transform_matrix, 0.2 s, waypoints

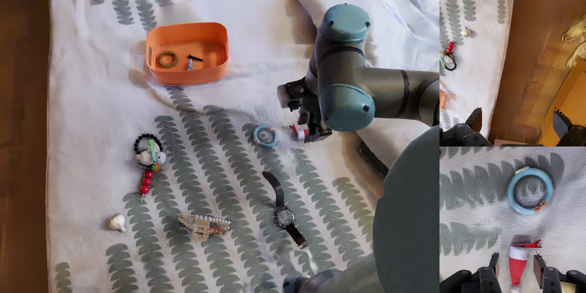R 411 -334 43, -7 1 -100, 98 -18 -8, 46. L 375 321 430, 48 1 -88, 1 100 2, 88. Camera 144 3 760, 39 -17 -91, -39 -92 0
right matrix: 0.184 0.980 -0.075 0.411 0.983 -0.183 0.014 -0.334 0.000 -0.076 -0.997 0.043; gripper: 0.046
left matrix: -0.878 0.013 0.479 0.375 0.019 1.000 0.008 0.321 -0.478 0.016 -0.878 0.430; gripper: 0.088

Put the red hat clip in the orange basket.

right matrix: 0.234 0.968 -0.089 0.413 0.972 -0.232 0.029 -0.336 0.008 -0.093 -0.996 0.039
